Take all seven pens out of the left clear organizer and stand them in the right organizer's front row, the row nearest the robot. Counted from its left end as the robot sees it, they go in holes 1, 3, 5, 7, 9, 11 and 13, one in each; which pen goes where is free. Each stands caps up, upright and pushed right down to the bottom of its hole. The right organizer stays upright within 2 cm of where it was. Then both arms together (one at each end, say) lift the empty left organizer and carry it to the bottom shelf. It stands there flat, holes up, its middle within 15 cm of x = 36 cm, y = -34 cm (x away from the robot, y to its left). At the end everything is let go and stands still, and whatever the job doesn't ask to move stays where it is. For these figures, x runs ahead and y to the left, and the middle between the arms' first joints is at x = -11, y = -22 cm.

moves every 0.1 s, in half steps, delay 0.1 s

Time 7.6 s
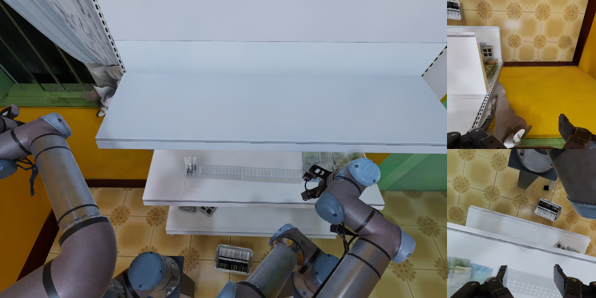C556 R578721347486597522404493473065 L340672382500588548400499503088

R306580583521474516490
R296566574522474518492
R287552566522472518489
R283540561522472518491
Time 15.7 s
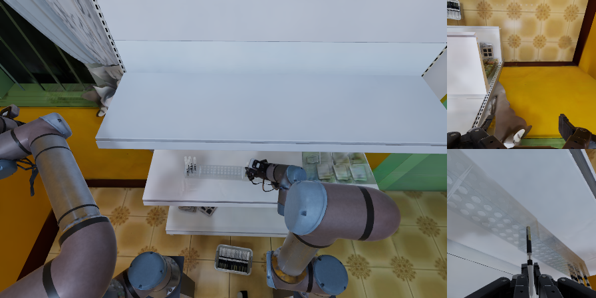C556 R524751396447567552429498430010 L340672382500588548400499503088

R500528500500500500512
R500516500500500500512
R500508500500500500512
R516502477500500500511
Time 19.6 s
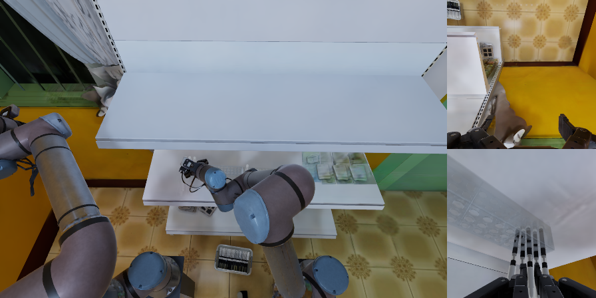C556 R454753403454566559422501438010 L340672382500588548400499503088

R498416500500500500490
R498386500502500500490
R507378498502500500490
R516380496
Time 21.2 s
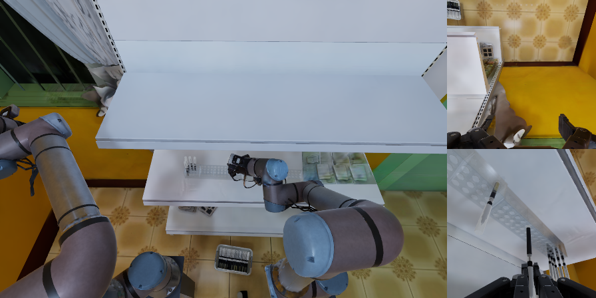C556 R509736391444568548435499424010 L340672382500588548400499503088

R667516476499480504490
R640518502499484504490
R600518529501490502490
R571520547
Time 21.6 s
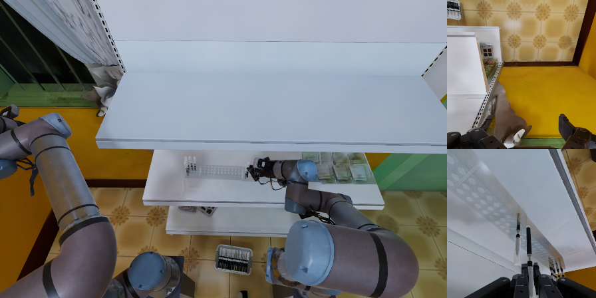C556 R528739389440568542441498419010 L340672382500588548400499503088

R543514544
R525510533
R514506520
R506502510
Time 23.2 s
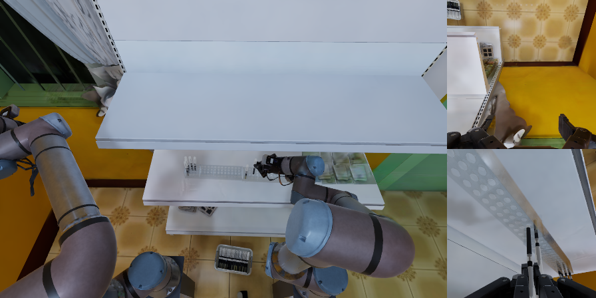C556 R534743395439567542442499419010 L340672382500588548400499503088

R499560498
R499570498
R499566498
R499562498
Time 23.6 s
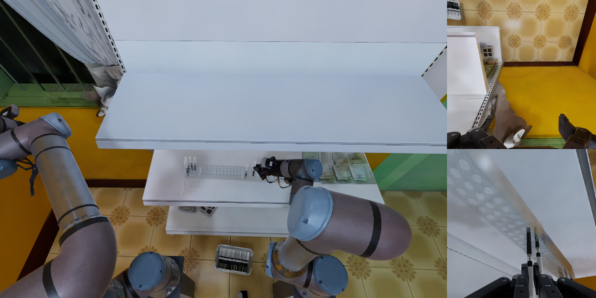C556 R534749395439567542442499419010 L340672382500588548400499503088

R499544498498500500514
R497530497498500500512
R497516497498500500512
R497510497498500500512
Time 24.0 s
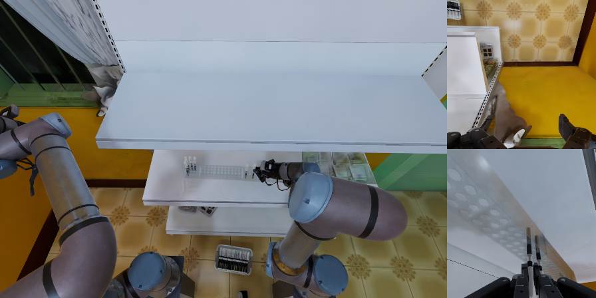C556 R534754395439567542442499419017 L340672382500588548400499503088

R514504479498500501512
R530500462
R526496437
R517490416
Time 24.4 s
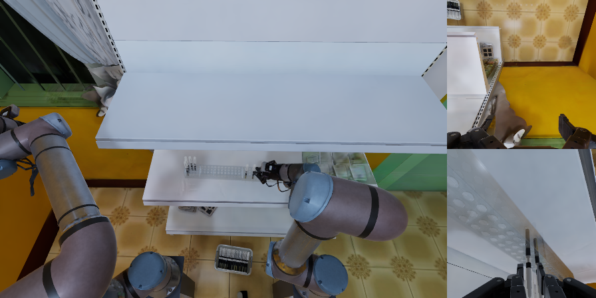C556 R536754392439567542442498419022 L340672382500588548400499503088

R473490425
R435488440
R387490465500506500500
R353490488500510500500
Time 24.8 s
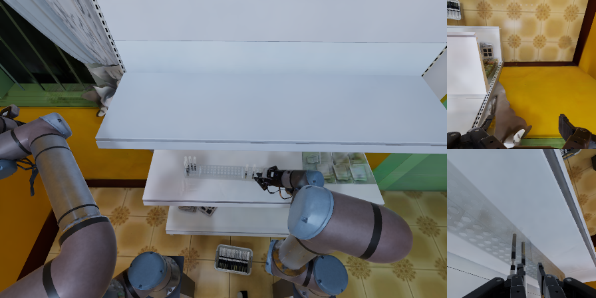C556 R530753384439567542442498419022 L340672382500588548400499503088

R327494498500520500500
R313496505502526500500
R300496507502534500500
R292498507501540502500
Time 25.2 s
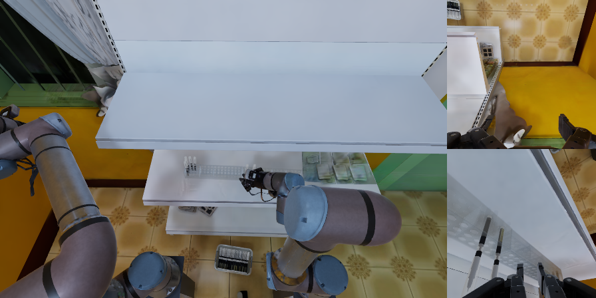C556 R512753384443568546436498424022 L340672382500588548400499503088

R286498508501544502500
R282498507501546502500
R280498506501546502500
R280498504501546502500
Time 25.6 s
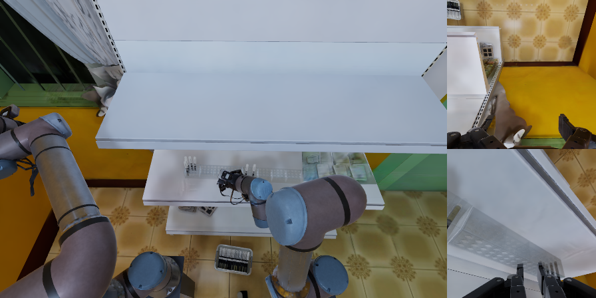C556 R483753386454568557421498438022 L340672382500588548400499503088

R290498513501542502500
R301500520501540502500
R341500534501530502500
R378500543502520500500
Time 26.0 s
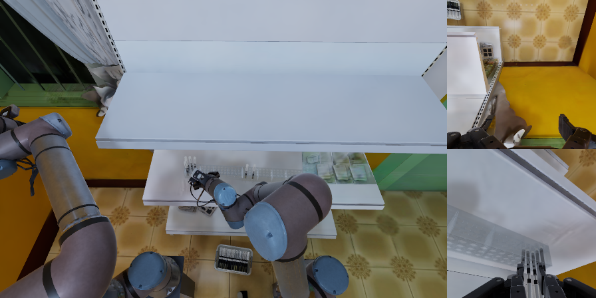C556 R462753388462568563413498451022 L340672382500588548400499503088

R423500536502512500500
R454500526500506500500
R478500515
R488502507
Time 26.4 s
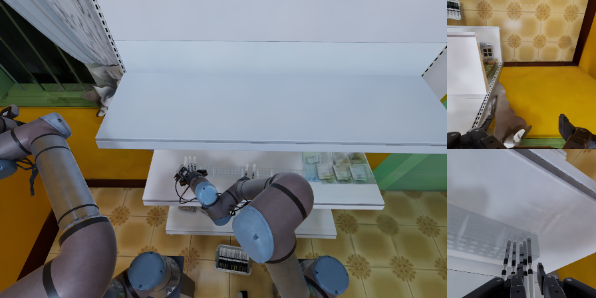C556 R453753392465567566411498455022 L340672382500588548400499503088

R495502503
hold
hold
hold
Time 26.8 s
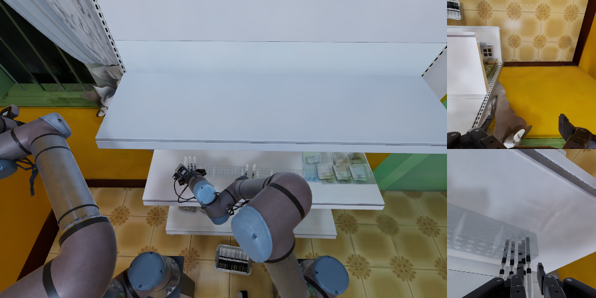C556 R452753393465567565411497455022 L340672382500588548400499503088

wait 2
R492498516
R483498535504500501500
R478498546
R477500552
R481500541502500500491
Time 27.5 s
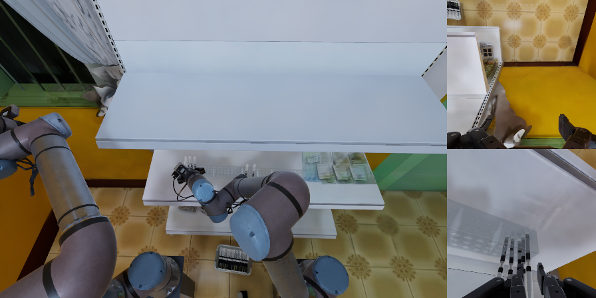C556 R450753396465567566411498455022 L340672382500588548400499503088

R486500530500500500491
R494500517500500500478
R496500509500500500478
R499476506500500500481
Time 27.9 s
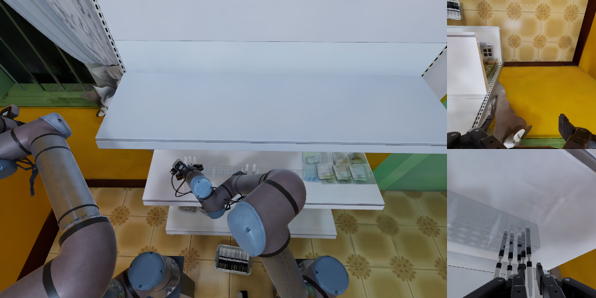C556 R449753400465566566411498455012 L340672382500588548400499503088

R501450504500500500487
R501416502500500500490
R503382503501500502490
R512378501501500502490
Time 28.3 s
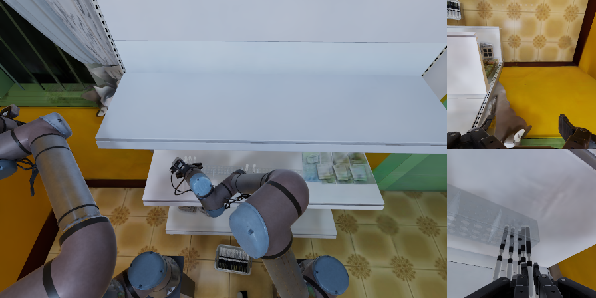C556 R449748400466567566411498455010 L340672382500588548400499503088

R523380500
R559408494500498500490
R595438491500496500490
R639468479500484500490
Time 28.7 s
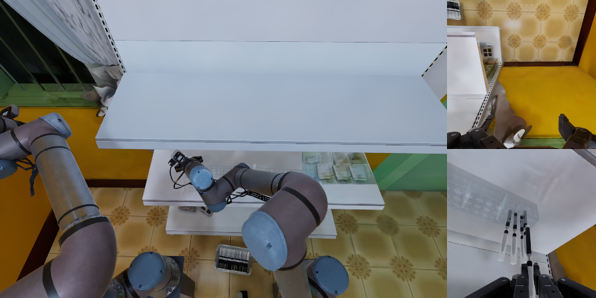C556 R453735400465566566411498455010 L340672382500588548400499503088

R670488471500472500490
R691500462500460500490
R701506454500452498490
R707510447500448498490
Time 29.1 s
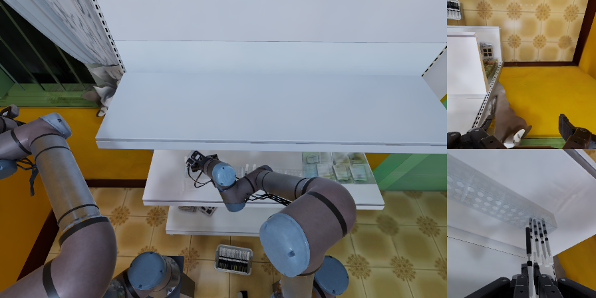C556 R477734397456567559418498442010 L340672382500588548400499503088

R710510446502446500490
R706510445502448500490
R703512446502448500490
R700512449502456500490
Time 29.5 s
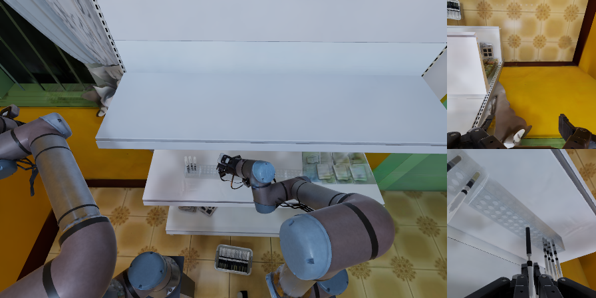C556 R499735391446568549431498427010 L340672382500588548400499503088

R699512455501462502490
R697512465501474502490
R697512473501482502490
R667514499501490502490
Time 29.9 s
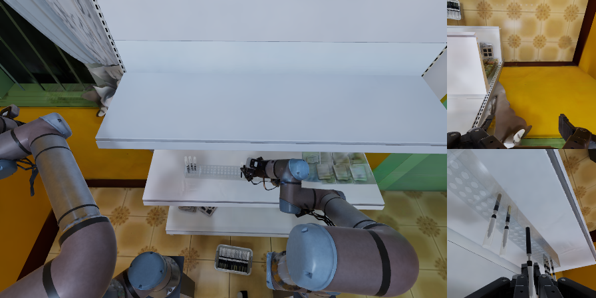C556 R526737387439568540443498418010 L340672382500588548400499503088

R641518521501494502490
R601520542
R570518557
R544514548
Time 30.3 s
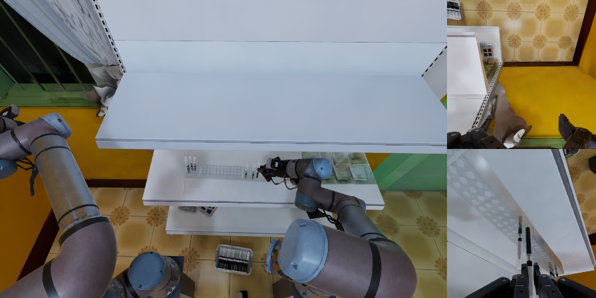C556 R539739390438568539445498416010 L340672382500588548400499503088

R524510535
R514506520
R505502512
R503500505
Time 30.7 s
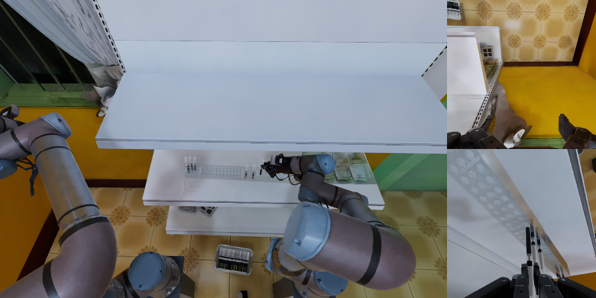C556 R542741394437567539445498416010 L340672382500588548400499503088

hold
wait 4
R500506500
R500510502
R500518502
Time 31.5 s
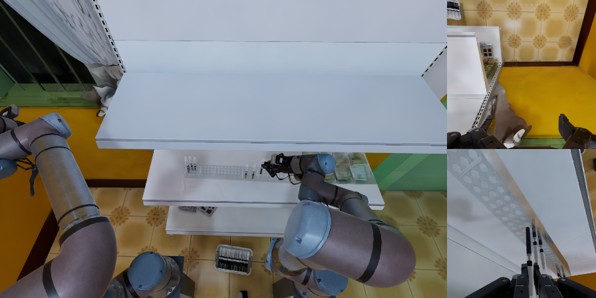C556 R542741394438567540445499416010 L340672382500588548400499503088

R498524500
R498538500
R497548497
R497560497
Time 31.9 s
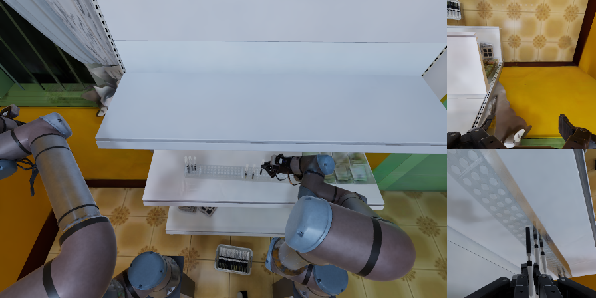C556 R543744395438567540445499416010 L340672382500588548400499503088

R497570497
R497566497
R497562497
R497544497500500500514
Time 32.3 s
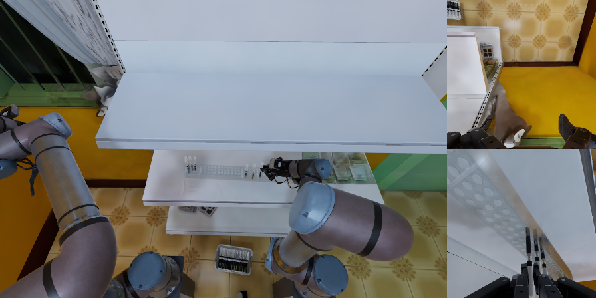C556 R542751395438567540445499416010 L340672382500588548400499503088

R497530497500500500512
R499516498500500500512
R499508498500500500512
R513502481500500500511
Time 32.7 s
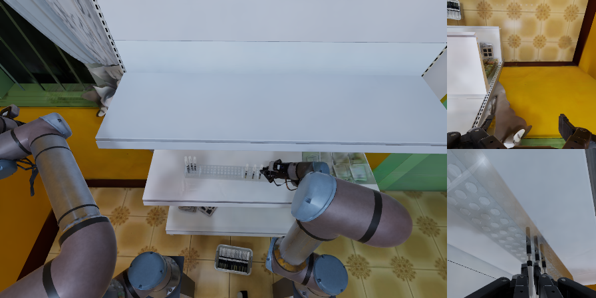C556 R542755394438567540445499416023 L340672382500588548400499503088

R529500466
R526496438
R519492416
R476492424
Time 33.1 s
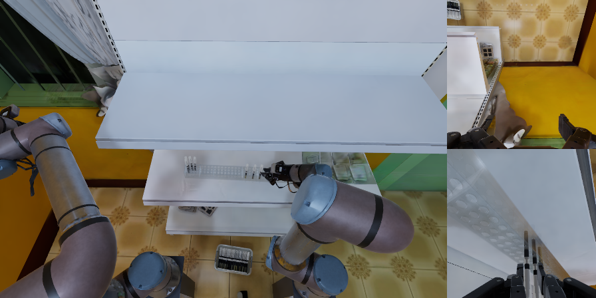C556 R545754388438567540445499416022 L340672382500588548400499503088

R438492437
R389492464498502501500
R353490486498506500500
R335492500498512500500
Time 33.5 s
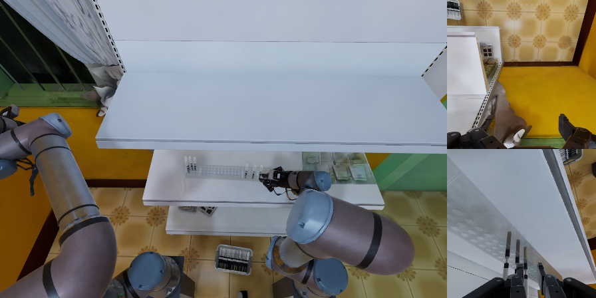C556 R537753383438567540445499417022 L340672382500588548400499503088

R329494506500520502500
R332494511500530502500
R336496512501538502500
R334496512501548502500
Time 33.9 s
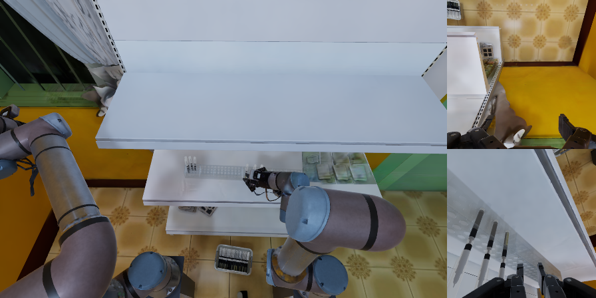C556 R517753384442568545438498422022 L340672382500588548400499503088

R332498513501556502500
R321498513501562502500
R313496513501568502500
R303496512501574502500
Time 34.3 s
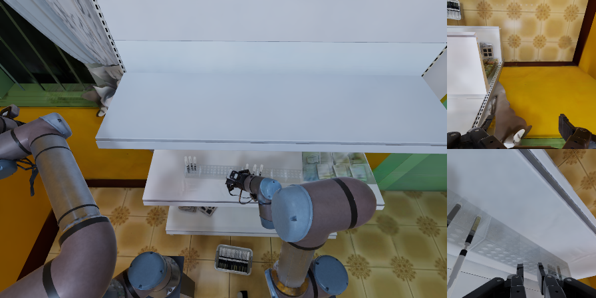C556 R497754386454569557421499438022 L340672382500588548400499503088

R295496510501576502500
R289496509501578502500
R288498508501580502500
R304498515502572500500
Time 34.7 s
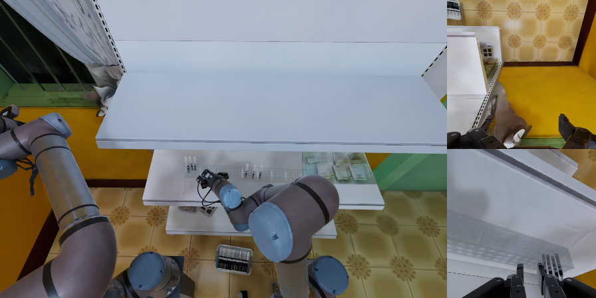C556 R473754389474569568406498466022 L340672382500588548400499503088

R323498523502566500500
R369496537502548499500
R407496551502534499500
R444498542502520499500
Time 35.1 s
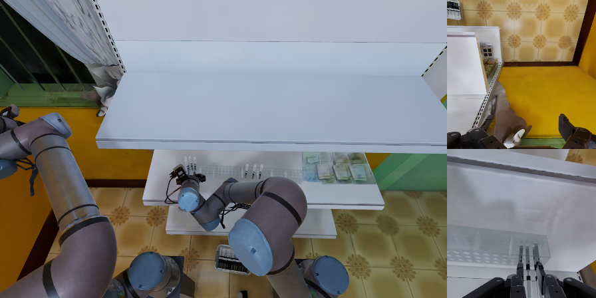C556 R453754392492568573400498491022 L340672382500588548400499503088

R469498531500510500500
R485500517
R494500509
R497500503
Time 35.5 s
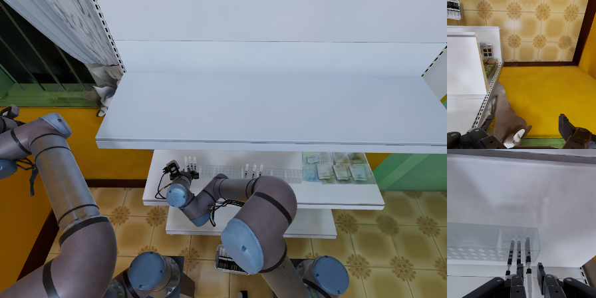C556 R450753396495568573400498495022 L340672382500588548400499503088

hold
hold
hold
hold
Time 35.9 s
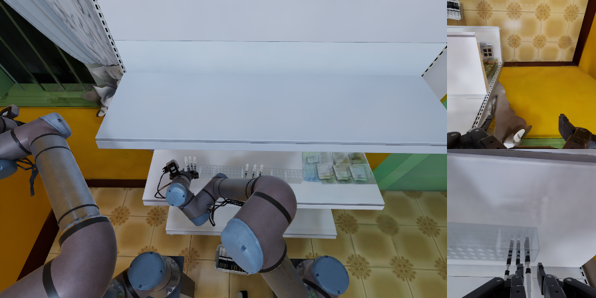C556 R449753396495568573400498495022 L340672382500588548400499503088

hold
R499500518503500497500
R497500538503500495500
R496500550503500495500
R496500557503500495500
R497500545501500496491
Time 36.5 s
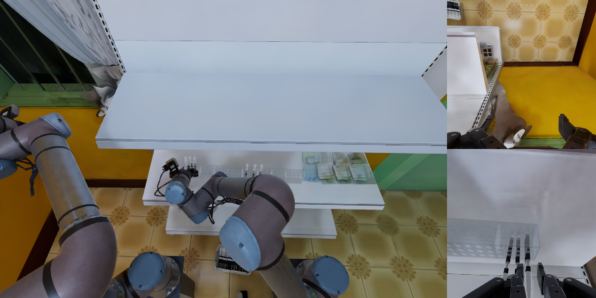C556 R449754401497568574400500496022 L340672382500588548400499503088

R498500531500500498491
R499500518500500498478
R500500508500500498478
R501476504500500500481
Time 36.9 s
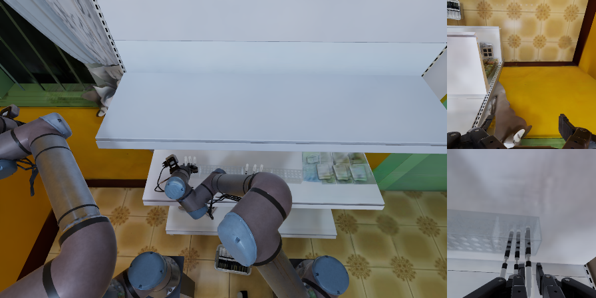C556 R449754404497567574400501496013 L340672382500588548400499503088

R501452502500500500487
R501418502500500500489
R500386502502500500489
R506378500502500500489
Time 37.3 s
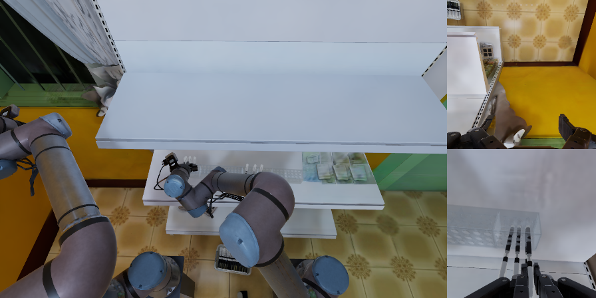C556 R449746404498568574400501496011 L340672382500588548400499503088

R513378497
R549406494500498500490
R581434489500494500490
R623464477500476502490
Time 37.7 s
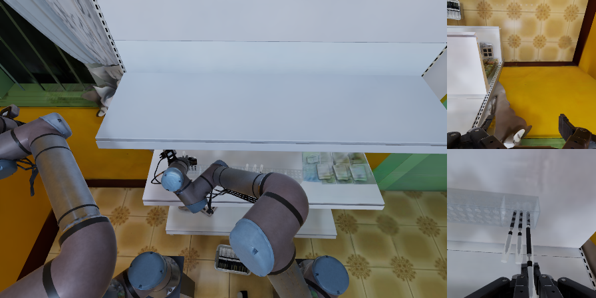C556 R452735404497567574400501495011 L340672382500588548400499503088

R655486467500458502490
R672496457500438502490
R682502449501426502490
R683504445501418502490
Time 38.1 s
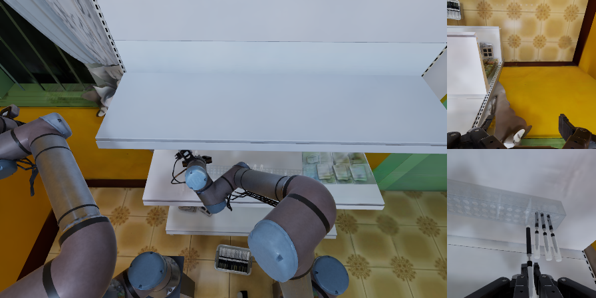C556 R470734401484569571403500477011 L340672382500588548400499503088

R680506442501416502490
R674506441503416505490
R669504442503418505490
R661504444503424505490
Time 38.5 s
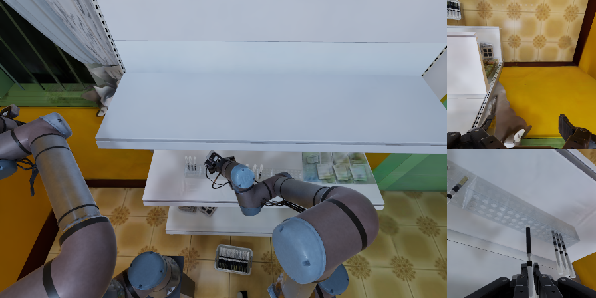C556 R492736395460569560416499445011 L340672382500588548400499503088

R655504448503430505490
R652504452503440505490
R653504458503448505490
R664504463503460505490
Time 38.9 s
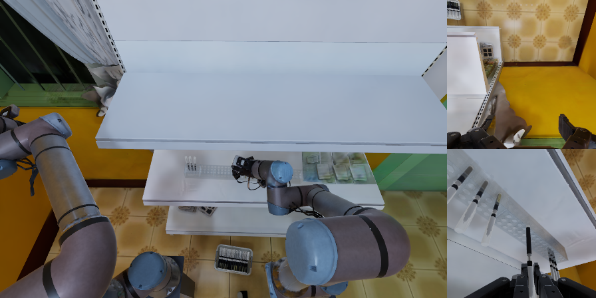C556 R514737389443569545437498422011 L340672382500588548400499503088

R675506468501470504490
R681508476501480502490
R686510483501488502490
R660512505501494502490
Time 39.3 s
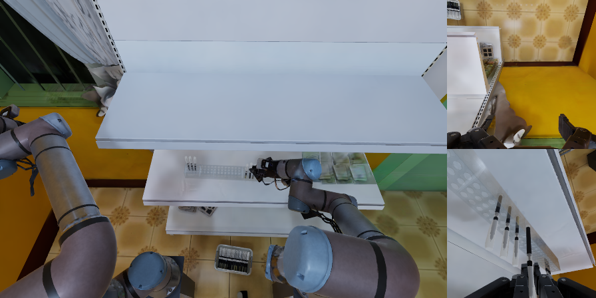C556 R536738386438568539446498416011 L340672382500588548400499503088

R634516525
R596516545
R568518556
R542514548
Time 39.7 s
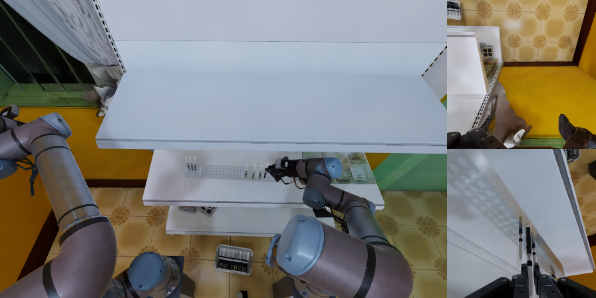C556 R548740390437567538446498416011 L340672382500588548400499503088

R523510533
R512506519
R506502510
R503500505
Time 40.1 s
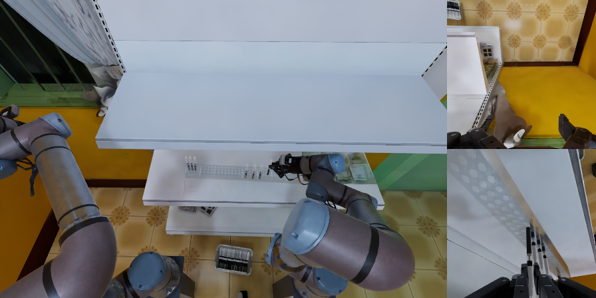C556 R551741393437567538446498416011 L340672382500588548400499503088

hold
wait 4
R498506500
R498510501
R498518501
